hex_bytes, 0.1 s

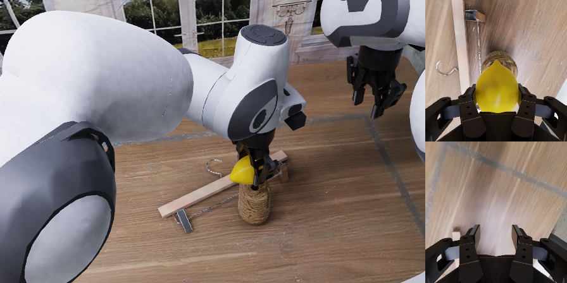R 321 625 622, 8 99 -10, 48 -12 -87, 45. L 78 706 516, 1 100 -1, 48 -2 -88, 52. Camera 879, 0 77 64, 100 0 0

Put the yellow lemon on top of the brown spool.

80080080080080080078780A811825800800800D98
